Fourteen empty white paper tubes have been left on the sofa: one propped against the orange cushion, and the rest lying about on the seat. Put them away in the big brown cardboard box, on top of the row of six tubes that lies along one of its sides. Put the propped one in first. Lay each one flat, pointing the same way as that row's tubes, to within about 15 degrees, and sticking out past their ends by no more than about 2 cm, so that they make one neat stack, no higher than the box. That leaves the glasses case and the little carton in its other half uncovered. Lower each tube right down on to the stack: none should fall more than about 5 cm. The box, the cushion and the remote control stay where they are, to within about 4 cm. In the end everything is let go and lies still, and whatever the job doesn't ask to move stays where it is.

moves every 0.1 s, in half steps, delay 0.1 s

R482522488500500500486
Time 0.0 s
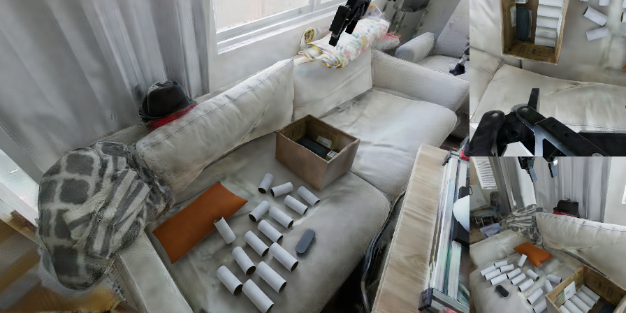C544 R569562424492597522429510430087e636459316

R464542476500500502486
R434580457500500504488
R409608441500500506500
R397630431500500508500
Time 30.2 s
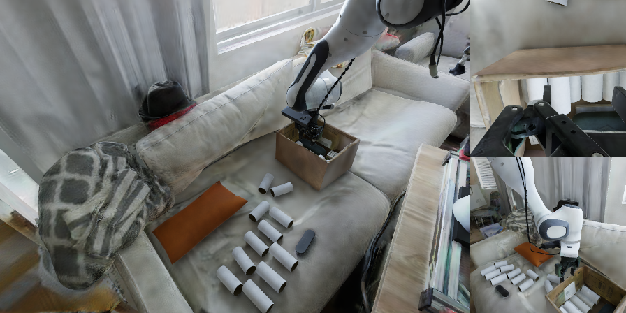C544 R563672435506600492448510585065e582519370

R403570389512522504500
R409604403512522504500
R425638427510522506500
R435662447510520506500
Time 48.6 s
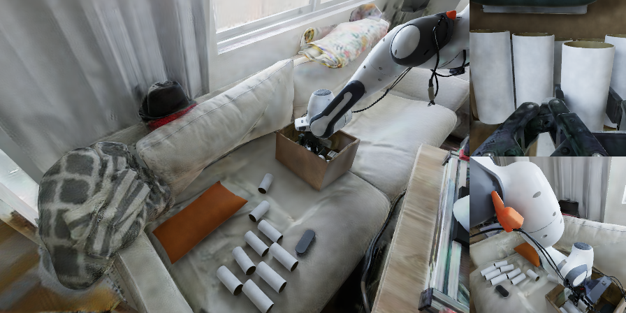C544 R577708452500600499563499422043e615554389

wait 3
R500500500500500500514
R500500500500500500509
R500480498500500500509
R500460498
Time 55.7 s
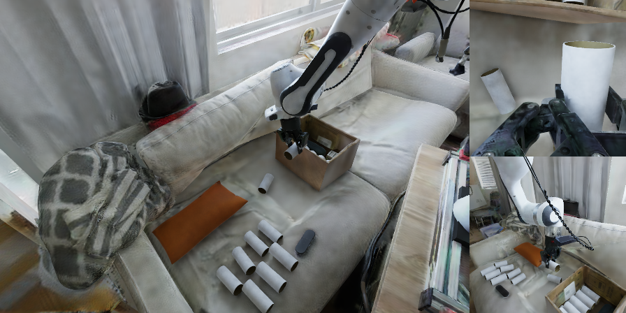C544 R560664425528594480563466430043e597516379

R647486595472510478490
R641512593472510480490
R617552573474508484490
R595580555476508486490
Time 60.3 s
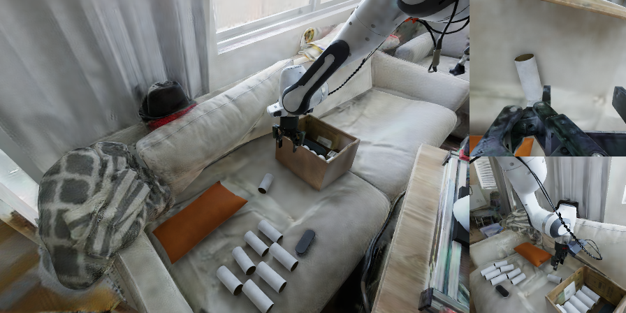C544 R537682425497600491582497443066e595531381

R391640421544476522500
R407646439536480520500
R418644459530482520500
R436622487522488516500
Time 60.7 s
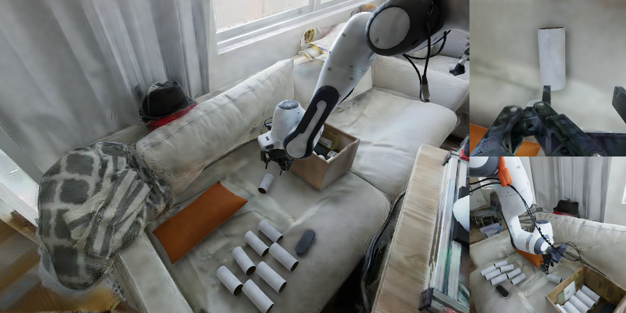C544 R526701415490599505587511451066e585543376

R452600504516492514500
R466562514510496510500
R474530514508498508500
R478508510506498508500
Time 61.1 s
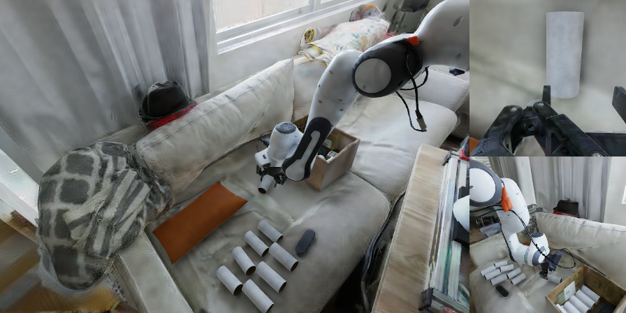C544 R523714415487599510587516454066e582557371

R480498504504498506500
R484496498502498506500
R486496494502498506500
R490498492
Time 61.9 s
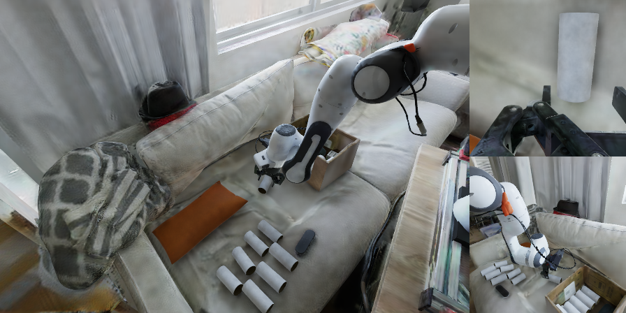C544 R520714416484598512587520455066e582560371

hold
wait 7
R498522502
R492546508500498498500
R488566512
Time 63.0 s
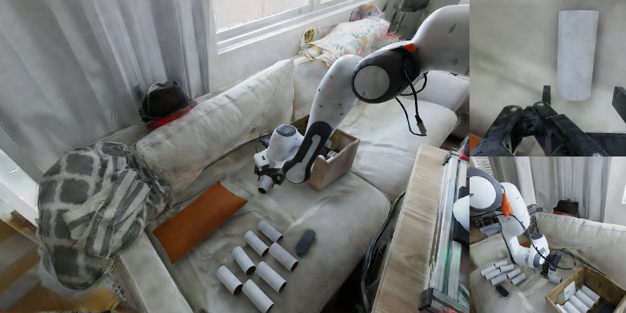C544 R520715415484598511587520454066e583562370

R484580518
R484570520
R486556520
R488536520
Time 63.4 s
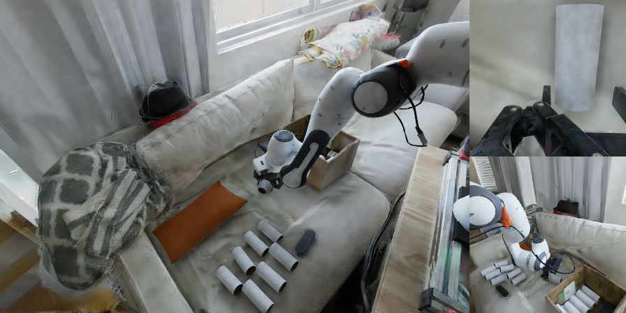C544 R520723416484598511587519454066e584570368

R488522516
R486514512504496498460
R488510510504496496460
R492510508504496496460
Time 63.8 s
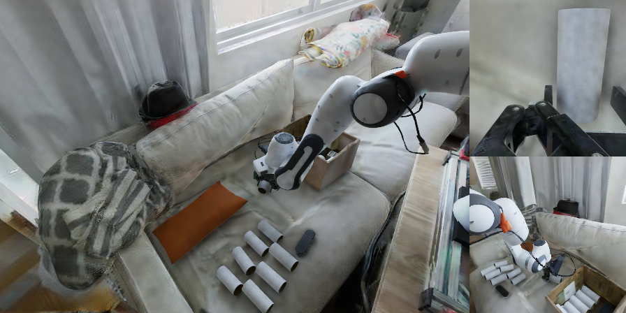C544 R519724417483598511586520454053e583573366

R494510506504496496460
R498480502502498498460
R504450500502498498460
R516398502500502496460
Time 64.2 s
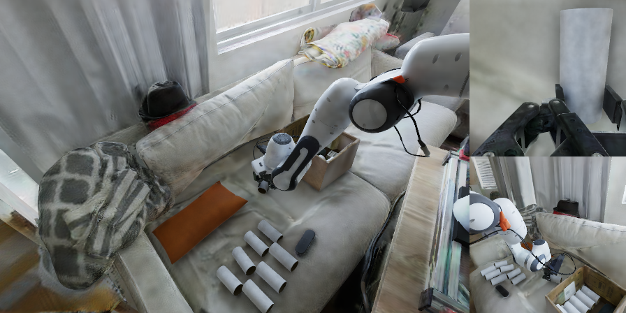C544 R518724417484598512587520456043e581571365

R526350504496506492490
R546310510490512486490
R564284513486518478490
R592278515480522472490
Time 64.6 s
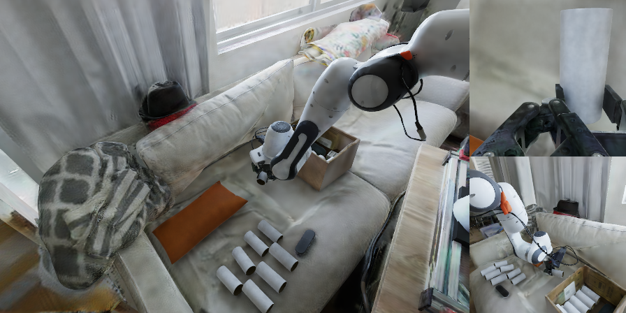C544 R519702424489599512587516453043e579550369

R610278515476524468490
R632294517472526466490
R646310521470528466490
R666346528470530468490
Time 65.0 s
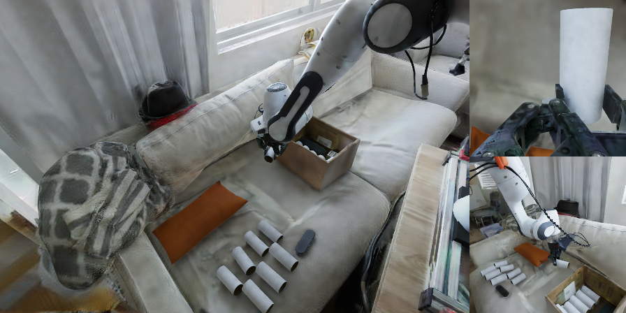C544 R531677432504600503583498444043e582529372

R676376534470530468490
R686424536470528472490
R686464536470526474490
R662512526472522478490
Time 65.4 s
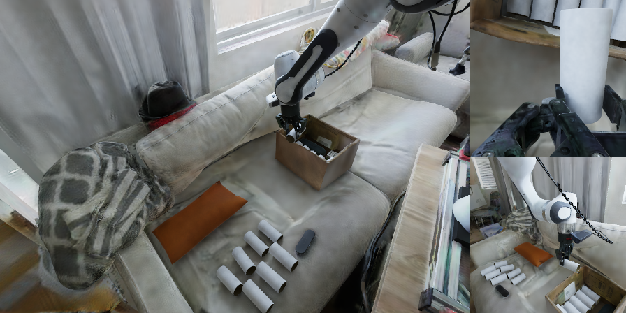C544 R558663440520597487571476434043e591518376

R636548519476520482490
R594600499478516484490
R564640481478516486490
R536660468480514488490
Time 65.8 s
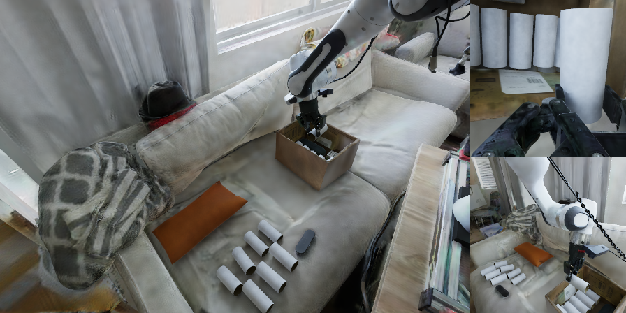C544 R578672442528592473562461432042e596528381

R522664466484514488490
R514644472490510492490
R510622480496508496490
R508586490498508498490
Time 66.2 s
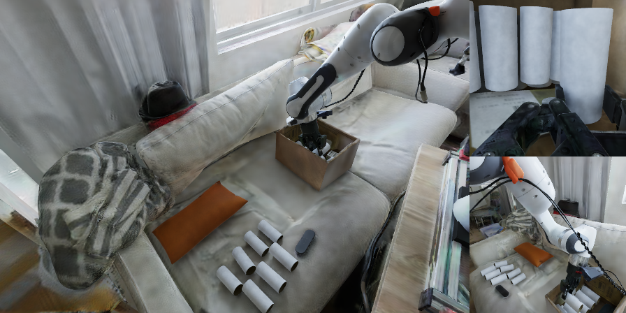C544 R582697434532588466558453433042e596549383

R506558498500508500490
R504528506500508500490
R502508508500508500490
R502498508500506500490
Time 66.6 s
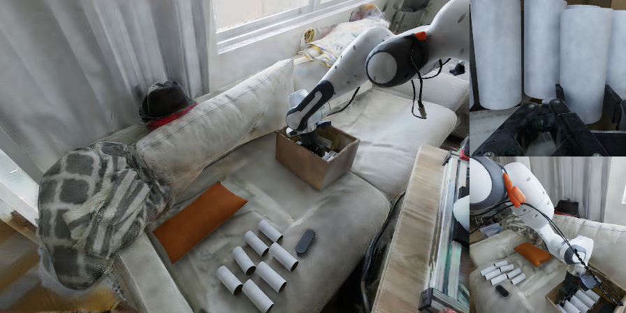C544 R582703434532589466558454433042e597557382

R502494504500506500490
R502494502498506500490
R504496500498506500490
R504496500498506500490
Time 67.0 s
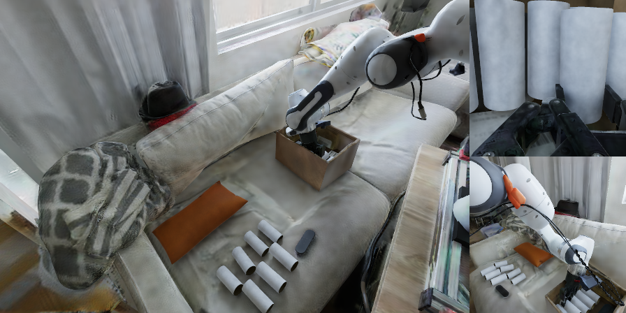C544 R582702434531588465557453432042e597558382

hold
hold
R496500496
R496502496
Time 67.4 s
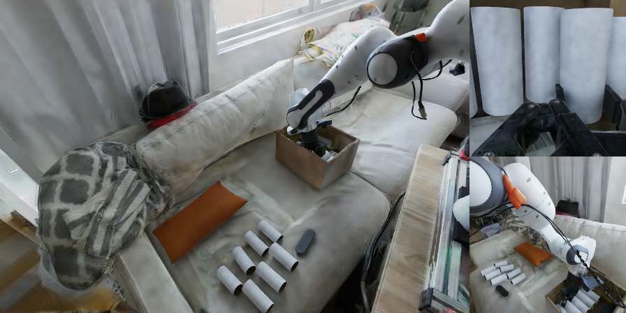C544 R583702434531588464556453431042e598558382

R496500498
hold
hold
hold
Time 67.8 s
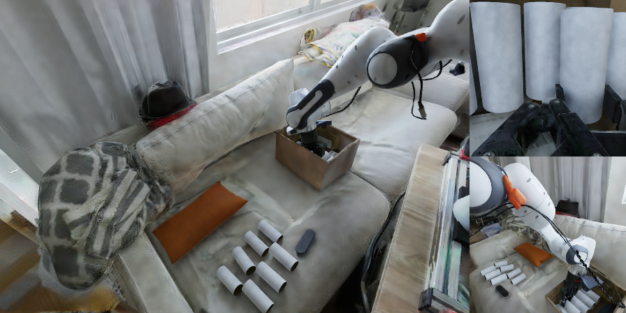C544 R582702434530588464556453431042e598558382

hold
R502500500500500500514
R500500500500500500510
R496480506500500500510
R490458510500500500505
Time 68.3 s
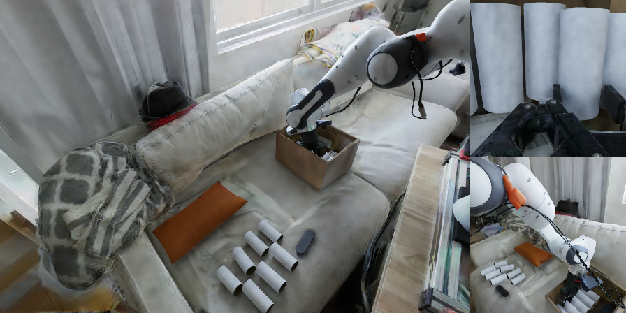C544 R582702434530588464556453431053e598557382

R484408514504504498500
R478362516508510496500
R476326494516520492500
R476306468520528490500
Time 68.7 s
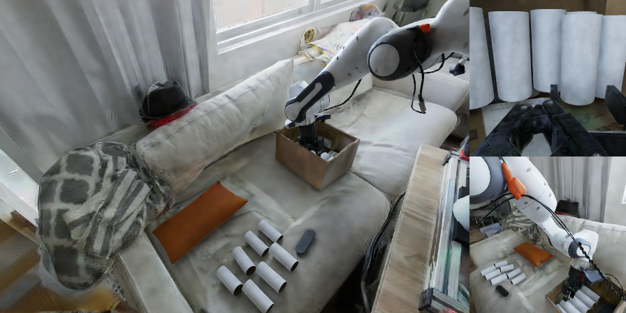C544 R577687440529590468550457425053e596544382

R465322424524536488513
R461344390528540488513
R444386351534548490510
R432418327538556490500
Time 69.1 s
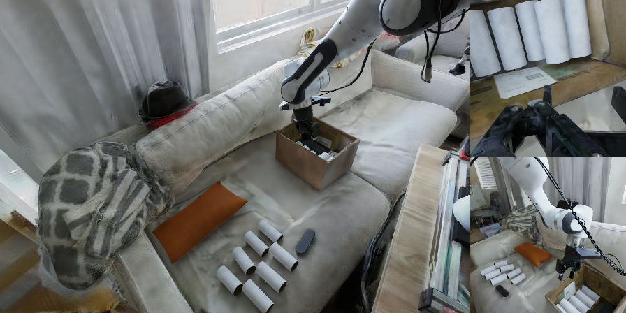C544 R565668430526593474530467411066e589522375

R424454315540562494500
R422476315540568496500
R424502325538572500500
R426518335536576502500
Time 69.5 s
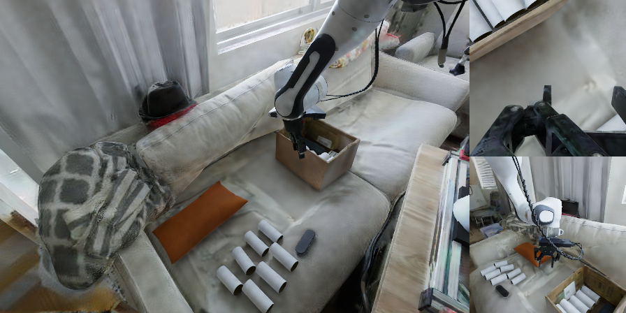C544 R549667406521596482501481402065e580511364

R430540349534576504500
R433556361530576506500
R435580373526574508500
R435600381522570510500
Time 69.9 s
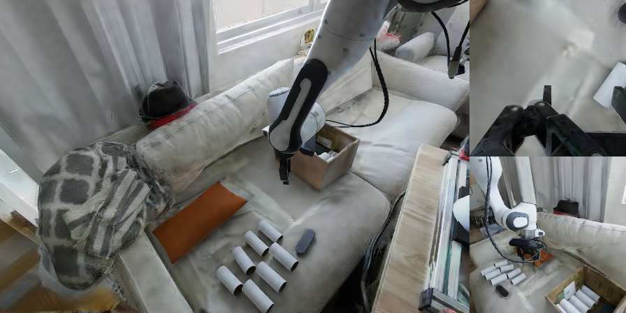C544 R532677379512599489459495409065e568514350

R439620391518566512500
R437632399514562512500
R443638423512552510500
R449640443510544508500
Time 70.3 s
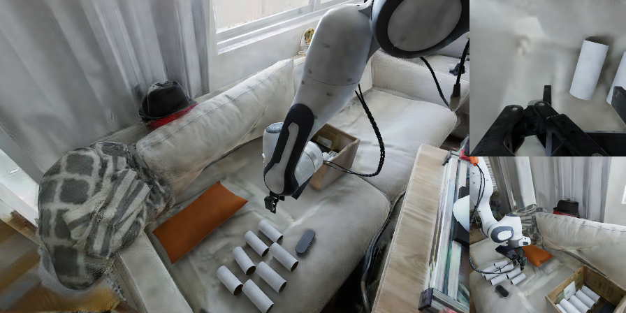C544 R524693362505599490435496424065e561526344

R466622472508530506500
R478604492508518506500
R486566508508510506500
R490534516508506504500
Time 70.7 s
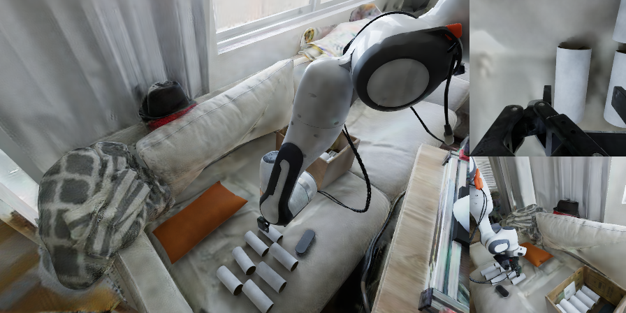C544 R521710356503600491427496432065e558541340

R492510516506502504500
R494498514506500504500
R498494512
R502496510
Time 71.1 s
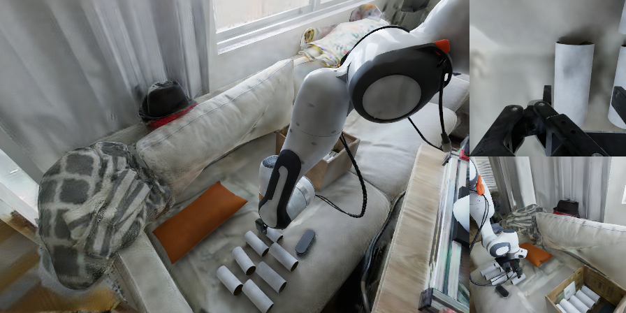C544 R519711357501600492426496433065e558545340

R506496508
R508498504
R510498502
R510498500
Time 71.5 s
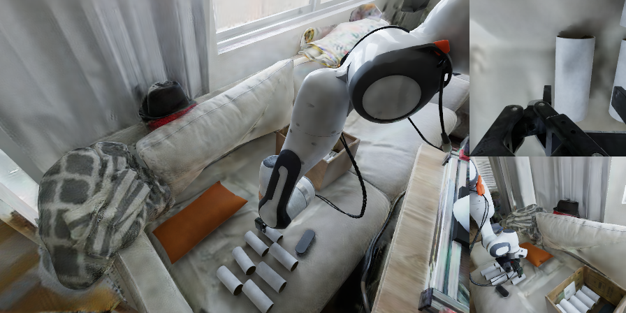C544 R519711358500600494425496433065e558545340

R508498500
R504496500
R502496500
R500496500
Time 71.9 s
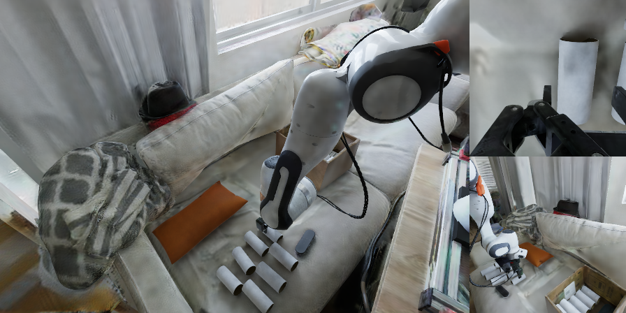C544 R520711358500600494426496433065e558545340

R500496500
R500496500
R500496500
R500496500
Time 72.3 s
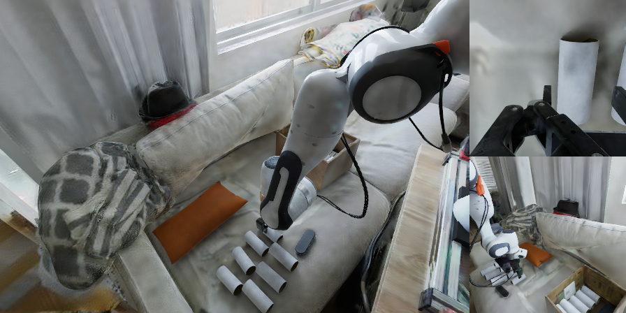C544 R520711358500600494426496433065e558545340

R500496500
hold
hold
hold
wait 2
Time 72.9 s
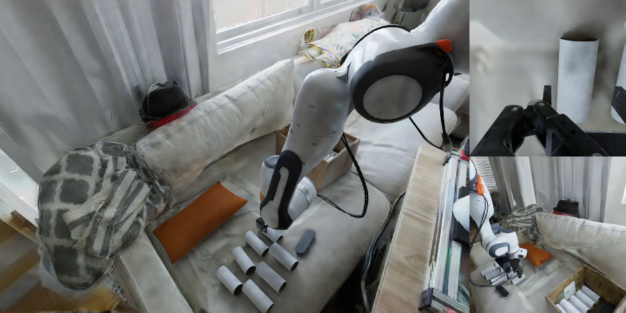C544 R520711358501600494426497433065e558546340

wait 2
R500526498
R498550496
R496570496
R492586496
R488578498
R486566502
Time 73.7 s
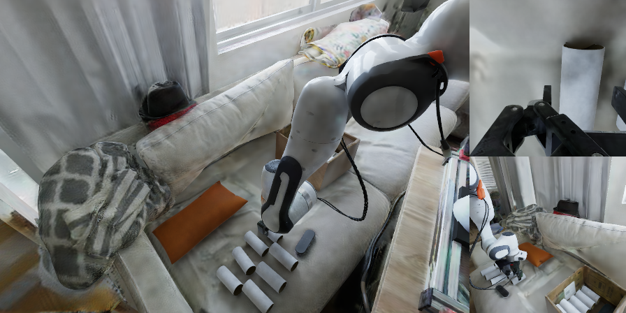C544 R521717357501600494426497432065e558550339

R486548504500502500460
R484534504500502500460
R486526504500502500460
R488522502500502500460
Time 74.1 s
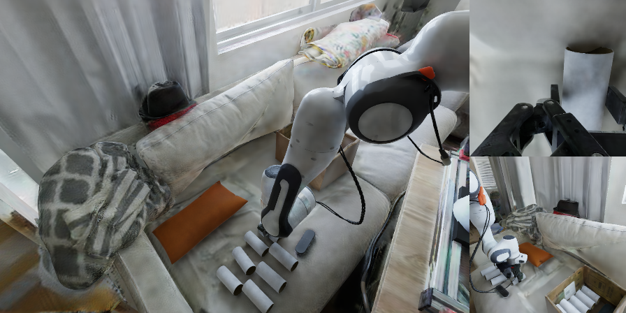C544 R520721357501600494427497432043e558554339

R494492502500502500460
R498464504500504500460
R508414516500510498460
R518368526500516496490
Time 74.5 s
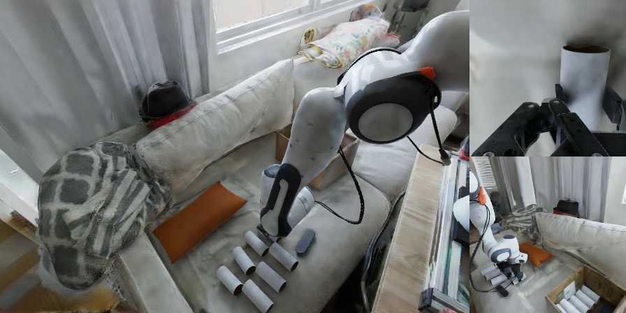C544 R520719358501600494426497432043e558550339

R543334550500528492490
R565318565498536490490
R591322581496546486490
R607332589494554484490
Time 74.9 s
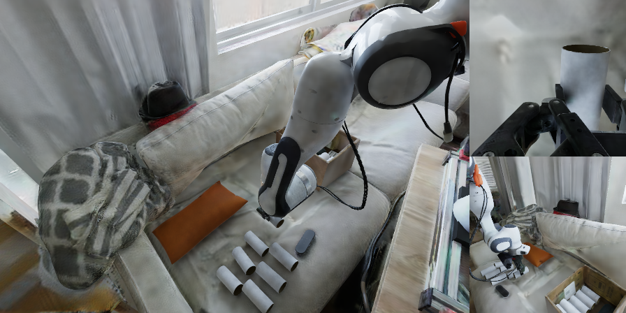C544 R524697369503600496417501444043e559532341

R615348595494560482490
R617360597496564482490
R615376601496568482490
R611388603498570482490
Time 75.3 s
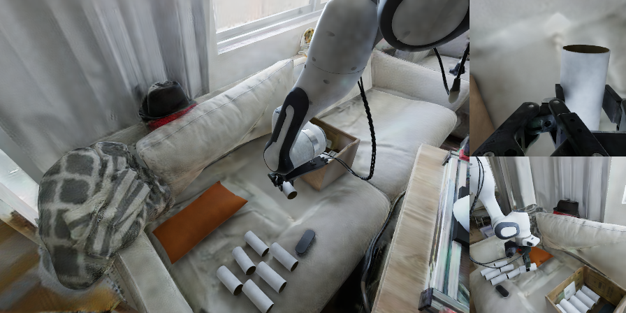C544 R543675390512599493403510476043e565513345

R609406613498572482490
R607420619498572482490
R605442629498572480490
R601458639498572480490
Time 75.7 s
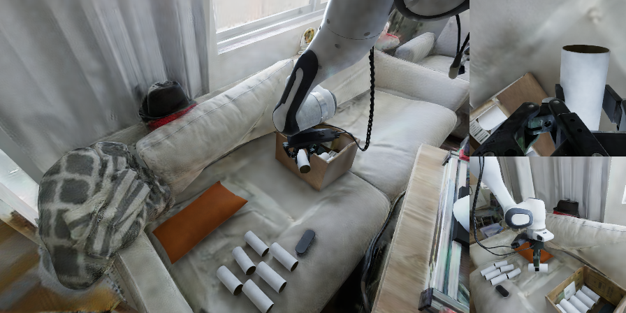C544 R560662409518598487403520513043e570507349

R596482651498570480490e533544582
R594502661498568478490
R590534663498562478490
R584558665498558476490
